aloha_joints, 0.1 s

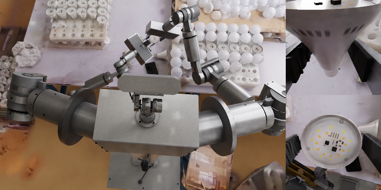R joints 151 -103 -96 -65 1 109 31, 526 -12 256, 25 32 -91, 4 -95 -32, 78. L joints 63 92 -39 -86 23 53 -14, 536 1 217, 75 -56 -34, -66 -63 -41, 42. Camera -249 4 1370, 35 2 -94, 6 -100 0
[1.097, 1.603, -0.686, -1.504, 0.396, 0.919, -0.245, 0.44, 2.639, -1.802, -1.670, -1.138, 0.020, 1.895, 0.533, 0.81]

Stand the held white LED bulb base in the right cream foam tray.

[1.097, 1.603, -0.686, -1.504, 0.396, 0.919, -0.245, 0.00, 2.646, -1.802, -1.665, -1.124, 0.020, 1.899, 0.534, 0.76]
